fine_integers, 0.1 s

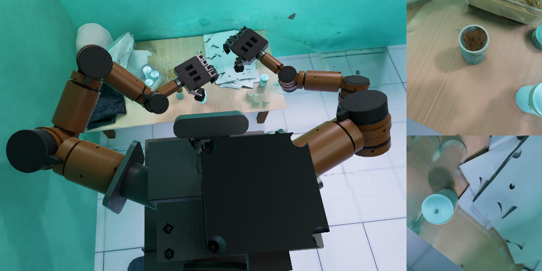R 573 -188 139, 8 0 -100, -100 -3 -8, 82, tips -93 -67 155, -126 -152 154, -101 -171 150, -37 -90 42, -19 -109 34. L 438 -19 123, 8 -3 -100, 92 -38 9, 68, tips -95 70 152, -115 141 154, -91 159 152, -37 91 42, -19 109 34. Camera -281 27 1224, 39 -2 -92, -8 -100 -2
57262,-18811,13880,-22143,21418,-930,8160,-9342,-6663,15481,-12606,-15219,15392,-10139,-17094,15020,-3710,-9001,4214,-1922,-10890,3399,43834,-1883,12258,25505,17109,820,6789,-9481,7028,15220,-11523,14055,15430,-9120,15945,15180,-3739,9079,4153,-1908,10939,3350

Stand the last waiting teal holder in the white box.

57271,-18828,13879,-22139,21414,-937,8107,-9341,-6711,15443,-12607,-15220,15392,-10141,-17096,15019,-3719,-9023,4237,-1939,-10922,3413,43796,-360,9083,25515,17169,794,6679,-9442,7056,15192,-11534,14068,15428,-9165,16000,15173,-3745,9101,4185,-1902,10953,3401
